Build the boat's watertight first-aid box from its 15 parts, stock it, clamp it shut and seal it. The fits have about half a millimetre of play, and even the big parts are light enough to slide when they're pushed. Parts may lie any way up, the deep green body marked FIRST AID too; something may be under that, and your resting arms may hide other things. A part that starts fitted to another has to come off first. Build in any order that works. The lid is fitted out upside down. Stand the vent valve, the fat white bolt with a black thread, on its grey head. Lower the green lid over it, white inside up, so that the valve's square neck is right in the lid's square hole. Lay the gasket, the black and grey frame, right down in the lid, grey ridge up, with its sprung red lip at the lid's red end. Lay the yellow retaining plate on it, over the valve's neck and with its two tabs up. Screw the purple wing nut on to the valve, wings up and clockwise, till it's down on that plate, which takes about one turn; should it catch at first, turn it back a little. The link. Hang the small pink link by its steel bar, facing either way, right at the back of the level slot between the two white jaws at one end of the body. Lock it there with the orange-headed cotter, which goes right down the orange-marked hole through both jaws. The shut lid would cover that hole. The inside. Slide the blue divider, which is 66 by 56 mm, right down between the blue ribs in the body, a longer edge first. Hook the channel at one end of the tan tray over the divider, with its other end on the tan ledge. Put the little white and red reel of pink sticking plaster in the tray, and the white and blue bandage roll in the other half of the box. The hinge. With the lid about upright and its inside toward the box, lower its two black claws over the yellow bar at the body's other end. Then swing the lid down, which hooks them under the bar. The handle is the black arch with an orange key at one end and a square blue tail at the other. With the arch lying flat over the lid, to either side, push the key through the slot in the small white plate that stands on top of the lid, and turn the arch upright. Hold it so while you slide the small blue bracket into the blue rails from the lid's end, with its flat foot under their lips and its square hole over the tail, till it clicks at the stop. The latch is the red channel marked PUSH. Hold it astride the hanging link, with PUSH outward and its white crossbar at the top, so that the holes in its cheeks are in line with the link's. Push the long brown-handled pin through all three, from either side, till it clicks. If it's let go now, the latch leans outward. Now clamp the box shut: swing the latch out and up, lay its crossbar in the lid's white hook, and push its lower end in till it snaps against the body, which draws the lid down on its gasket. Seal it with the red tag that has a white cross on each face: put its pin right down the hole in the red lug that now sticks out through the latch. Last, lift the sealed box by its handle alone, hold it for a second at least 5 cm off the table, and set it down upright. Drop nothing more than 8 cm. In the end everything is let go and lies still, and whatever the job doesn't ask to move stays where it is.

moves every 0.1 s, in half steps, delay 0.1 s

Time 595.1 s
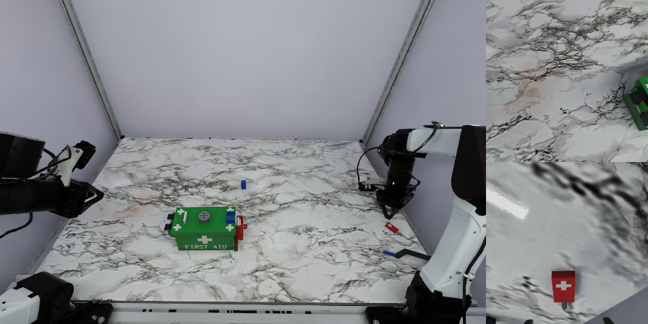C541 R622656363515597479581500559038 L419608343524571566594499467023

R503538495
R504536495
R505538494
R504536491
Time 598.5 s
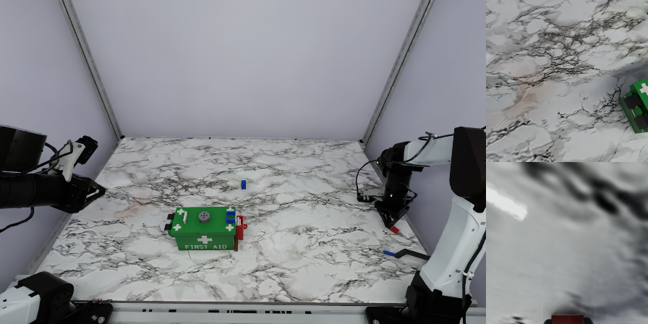C541 R623665359515596476580503560017 L423603346527571565592500462023

R435442506518490527490 L554446535511524510500
R415448506522486533490 L562454537515526510500
R404460496519482538490 L571462536519528511500
R409470492516484536490 L569472531517526510500
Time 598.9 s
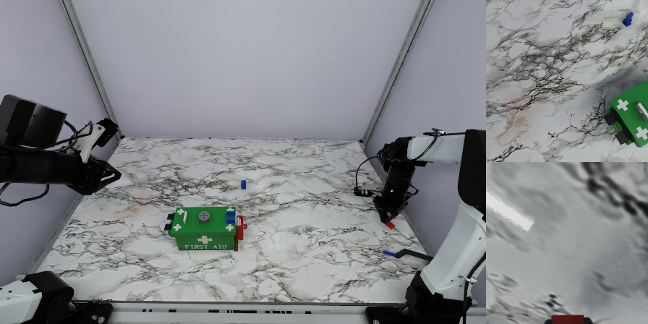C541 R615659360508599485577504564016 L431597350532571563587504451023

R404472496517482539490 L573484528520526510500
R403470502520482541490 L576490526521526508500
R407470504521484539490 L575494520522526506500
R405466508526484539490 L577506515522526506500
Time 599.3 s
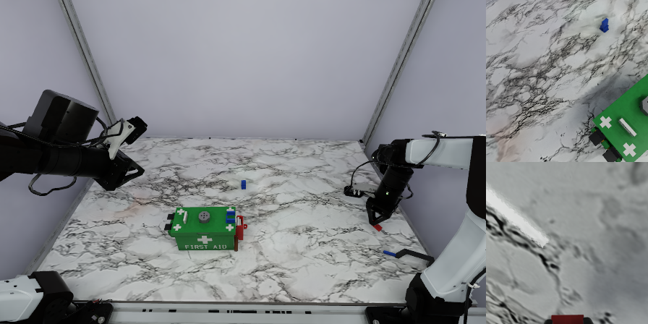C541 R603657357494599488571513570017 L444597354538570561577512438023

R405466512527484540490 L579520511519526507500
R405466512527484542490 L580530505518526509500
R403464513527484542490 L580538499518526509500
R403464513526484543490 L578542495519524507500
